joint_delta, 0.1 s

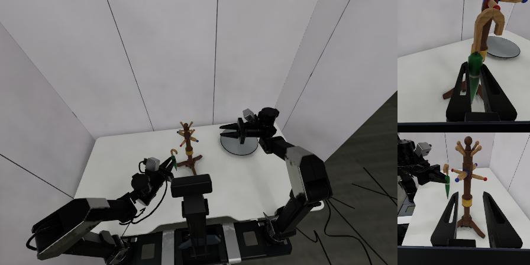R joints 6 96 -65 -26 77 -5, 326 -143 297, 13 99 -2, 99 -13 -1, 35. L joints -53 85 -22 -60 18 -7, 272 83 200, 83 -56 -7, -55 -83 11, 17. Camera -122 -13 809, 66 -4 -75, -10 -99 -3

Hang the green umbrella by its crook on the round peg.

R500500500500500500501 L494518503452485508483
